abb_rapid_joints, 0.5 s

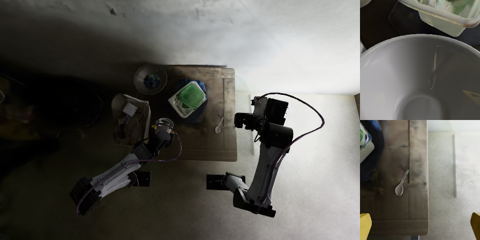R joints -13 78 97 -83 -6 -10, 280 -304 303, 46 0 -89, -1 -100 0, 94. L joints -46 67 38 -22 -22 -22, 254 86 118, 68 -16 -72, -26 -96 -4, 73. Camera 59 -27 1050, 26 3 -96, 4 -100 -2
T_ROB_R: MoveAbsJ [-12.5,77.7,97.3,-82.6,-5.5,-10.5], vmax, fine, tool0;
T_ROB_R: g_MoveTo 94.4;
T_ROB_L: MoveAbsJ [-46.5,66.7,37.8,-22.1,-22.4,-22.0], vmax, fine, tool0;
T_ROB_L: g_MoveTo 72.8;

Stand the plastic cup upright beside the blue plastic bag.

T_ROB_L: MoveAbsJ [-57.6,78.8,27.8,17.2,-31.7,-21.2], vmax, fine, tool0;
T_ROB_L: g_MoveTo 71.6;
